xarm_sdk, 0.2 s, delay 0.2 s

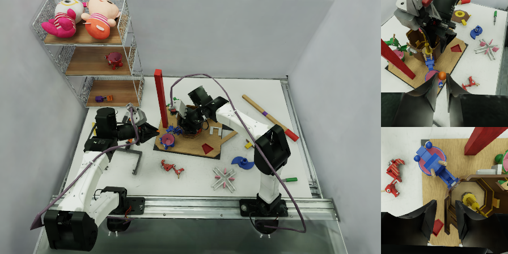R 320 33 129, 8 63 -77, 99 -12 0, 34. L 245 154 229, 37 -90 -22, -92 -39 2, 15. Camera -160 31 953, 51 -2 -86, 1 -100 3
right.set_servo_cartesian([320.4, 33.4, 128.7, -179.9, -39.7, 82.9])
right.set_gripper_position(332)
left.set_servo_cartesian([245.0, 153.7, 229.2, 173.9, -77.2, -61.2])
left.set_gripper_position(146)

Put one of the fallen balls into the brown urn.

right.set_gripper_position(0)
left.set_servo_cartesian([244.9, 153.7, 229.3, 173.5, -77.2, -60.8])
left.set_gripper_position(0)
